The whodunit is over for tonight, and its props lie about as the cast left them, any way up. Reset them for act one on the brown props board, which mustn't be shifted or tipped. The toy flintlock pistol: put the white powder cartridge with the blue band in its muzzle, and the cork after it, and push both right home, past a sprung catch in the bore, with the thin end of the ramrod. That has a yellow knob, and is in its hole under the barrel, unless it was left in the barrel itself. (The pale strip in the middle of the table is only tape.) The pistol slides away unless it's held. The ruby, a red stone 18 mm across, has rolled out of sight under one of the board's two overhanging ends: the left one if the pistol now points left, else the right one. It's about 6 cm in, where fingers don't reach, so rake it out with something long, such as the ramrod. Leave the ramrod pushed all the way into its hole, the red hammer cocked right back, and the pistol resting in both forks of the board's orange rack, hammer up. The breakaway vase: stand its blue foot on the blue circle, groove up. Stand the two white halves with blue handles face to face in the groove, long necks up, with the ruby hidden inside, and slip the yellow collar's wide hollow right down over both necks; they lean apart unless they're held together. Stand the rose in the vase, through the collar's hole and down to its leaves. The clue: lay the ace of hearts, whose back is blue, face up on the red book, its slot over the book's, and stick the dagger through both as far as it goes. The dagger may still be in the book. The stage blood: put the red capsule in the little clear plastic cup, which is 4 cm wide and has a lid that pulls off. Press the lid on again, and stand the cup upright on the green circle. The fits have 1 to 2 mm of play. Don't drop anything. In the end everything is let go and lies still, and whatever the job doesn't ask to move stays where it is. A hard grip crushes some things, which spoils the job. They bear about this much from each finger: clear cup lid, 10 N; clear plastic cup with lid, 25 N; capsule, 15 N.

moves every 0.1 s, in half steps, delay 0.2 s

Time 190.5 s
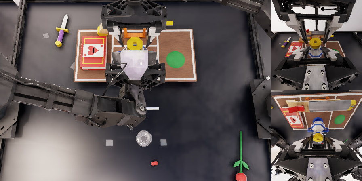C574 R500633320499596473600500499060 L501639320500540592600497501050

R498496499
R500496500 L500496500
R500484503 L500492490
R502470507 L500488480
R504440515499498502500 L500476456
R508420523499496502500 L501468431
R534438511498474506500 L497454420511512498500
R561470498496452509500 L488444422521522495500
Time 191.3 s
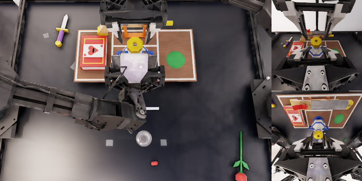C574 R500627320499596473600502501060 L500637317499539592600498502050

R580492482493440512500 L482444437526526495500
R587500472493440512500 L480454453526526495500
R595510466492440514500 L483466470521522495500
R600518462492438514500 L485474479515516496500
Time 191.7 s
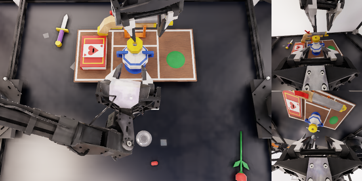C574 R509621318502596471594508532060 L499630304511528595599497489050

R605526458491438516500 L491482488510510497500
R609532456491440516500 L495490496
R614540453489442514500 L497492498
R617544449489442514500 L497496498
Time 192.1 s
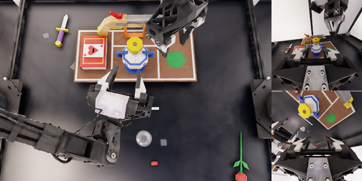C574 R526624311505595468571519567060 L497627301520519596598498480050

R616550447488444513500 L497494498
R616554444488444513500 L497496498
R613560444488448513500 L498496499
R612562443489448512500
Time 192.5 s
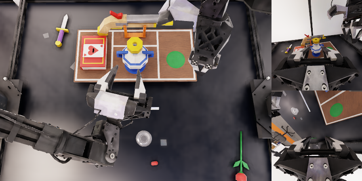C574 R546630301507594466537529588060 L497626301521519596598497480050

R599566436490446507500
R588568431492442504500
R554562423501436496500
R524552421510434490500
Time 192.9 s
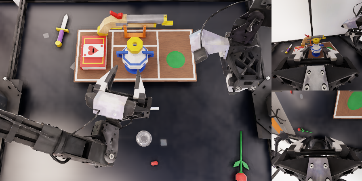C574 R563639291510593465501535594060 L496626301521519596598497479050

R500546416516434489500
R492546412519434487500
R490544406522436491500
R488540402522436494500
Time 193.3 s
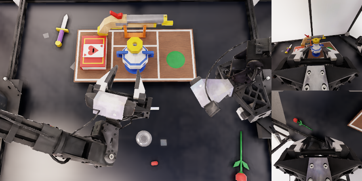C574 R566646277522595479464528589060 L497626301521519596598497479050

R496538395523436499500
R502540392523436502500
R517542386522434504500
R524542383520434507500
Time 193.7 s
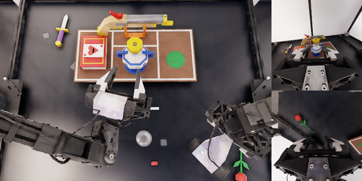C574 R565651260526597502431517570060 L497626301521519596598497479050

R535538392517440507500
R540536402516448509500
R540532422511458508500
R537530436510464507500
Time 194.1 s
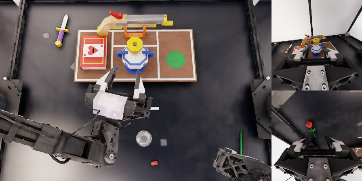C574 R569656239515597520408506539060 L497626301521519596598497479050

R529526454508476506500
R524522468508484503500
R512518484504492501500
R504516498
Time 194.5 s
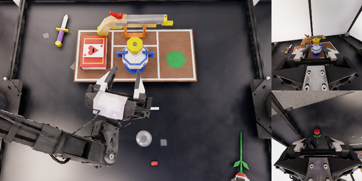C574 R575659228504597525402499518060 L497626301521519596598497479050

R499512504
R499512504505502496500
R501512506507502498500
R501514506507502498500
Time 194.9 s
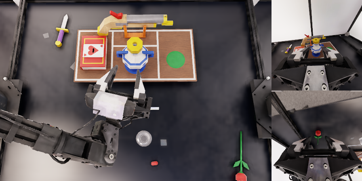C574 R576659226502597525401499515060 L497626301521519596598497479050

R499510504
R500504503
hold
hold
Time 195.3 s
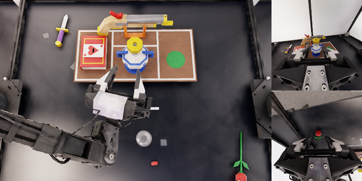C574 R576661227503596528401499515060 L497626301521519596598497479050

hold
R500516507500502500490
R499530512498502499490
R500536517498502499494
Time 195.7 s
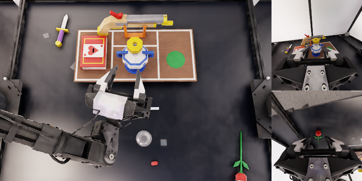C574 R576661227504596528401499516058 L497626301521519596598497479050

R501528518
R503524517
R504524515
R504524515
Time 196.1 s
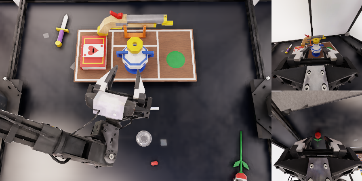C574 R576665228504596527401499517051 L497626301521519596598497479050

R504522515
R505520514
R505520514
R505516514
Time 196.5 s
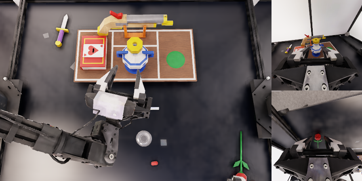C574 R576668229504596526401499517051 L497626301521519596598497479050

R505512514
R503508512
R504506511
R503504510
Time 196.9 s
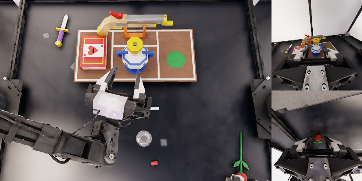C574 R576670229504596526401499517051 L497626301521519596598497479050

R503504510
R503504510
R504504508
R502502504
hold
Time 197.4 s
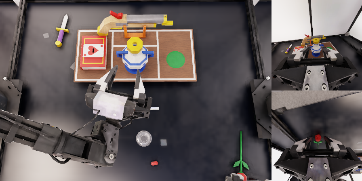C574 R576671230504596527401500517051 L497626301521519596598497479050

hold
hold
R502500501500500500464
R500500500500500500464
R500500500500500500477
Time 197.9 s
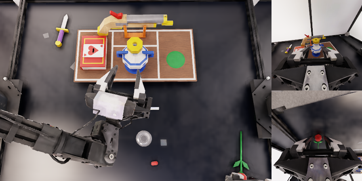C574 R577671231504596527401500517044 L497626301521519596598497479050

R498498499499498502488
R500500500500500500488
R500500500500500500488
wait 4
R500480500
R500460500
R479438505496506509490
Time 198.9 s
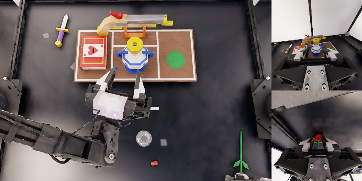C574 R577671231504596528401500517027 L497626301521519596598497479050

R457428508491512518490
R417434526484526535490
R390442541479536549490
R378450557476540557490
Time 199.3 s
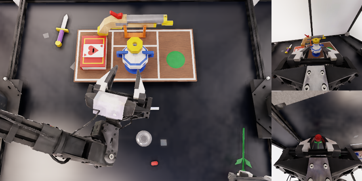C574 R573662233500597526403494522027 L497626301521519596598497479050

R383452565476540557490
R389448573473538557490
R394444576473538557490
R405436582472536559490
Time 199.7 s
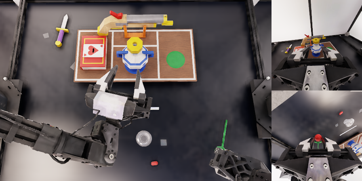C574 R553653243474595516417469547027 L497626301521519596598497479050

R414430586472534559490
R429424589469530559490
R440420592469528559490
R458416594466524559490
